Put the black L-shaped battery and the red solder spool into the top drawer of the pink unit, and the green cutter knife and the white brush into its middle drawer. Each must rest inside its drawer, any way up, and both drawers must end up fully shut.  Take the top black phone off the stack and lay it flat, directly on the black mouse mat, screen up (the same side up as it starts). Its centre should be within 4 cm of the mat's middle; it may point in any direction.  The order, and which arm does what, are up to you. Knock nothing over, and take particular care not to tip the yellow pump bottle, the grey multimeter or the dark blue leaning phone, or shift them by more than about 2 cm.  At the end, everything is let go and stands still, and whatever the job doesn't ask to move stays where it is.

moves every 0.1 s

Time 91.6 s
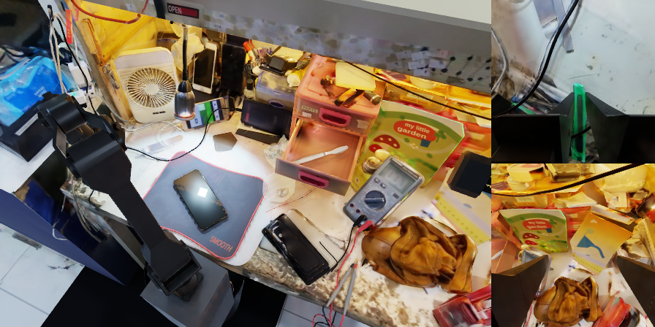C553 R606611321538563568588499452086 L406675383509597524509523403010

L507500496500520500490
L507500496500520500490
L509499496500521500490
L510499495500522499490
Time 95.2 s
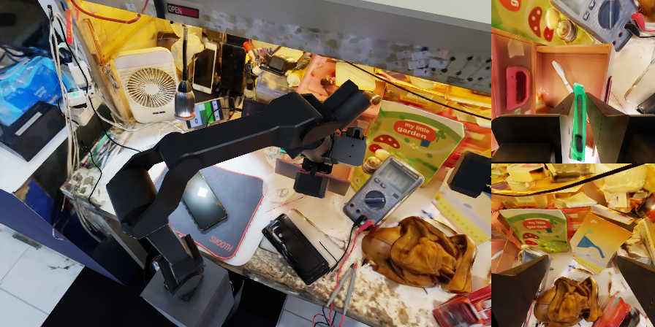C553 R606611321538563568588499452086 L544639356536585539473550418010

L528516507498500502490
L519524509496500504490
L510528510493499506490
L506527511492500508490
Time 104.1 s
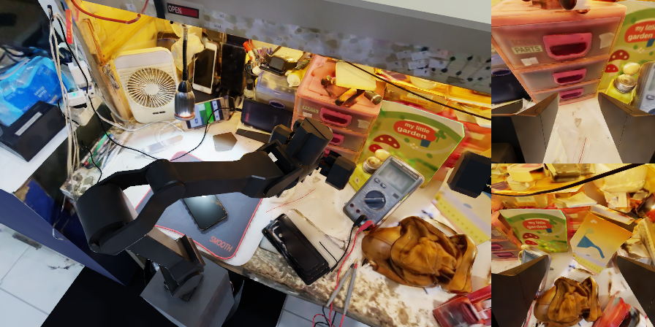C553 R606611321538563568588499452086 L544642366554548569579501438048

hold
hold
hold
hold
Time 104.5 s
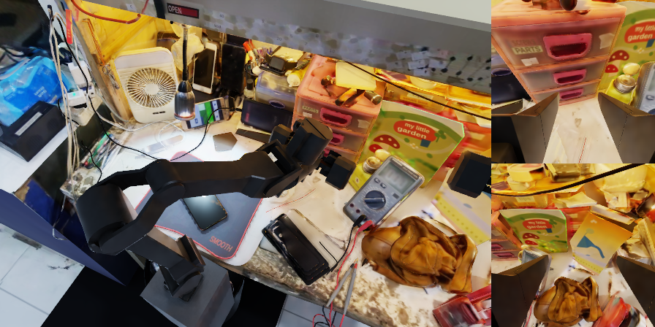C553 R606611321538563568588499452086 L544642366554548569579501438048

hold
hold
hold
hold
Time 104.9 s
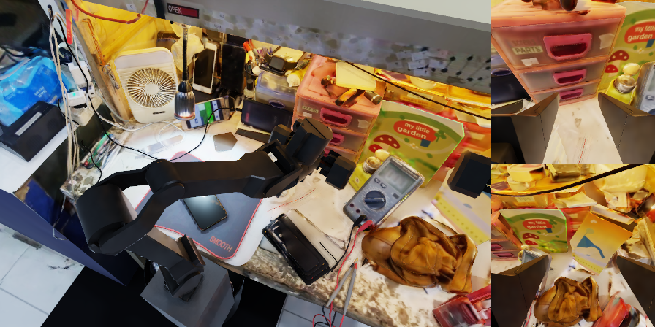C553 R606611321538563568588499452086 L544642366554548569579501438048

done
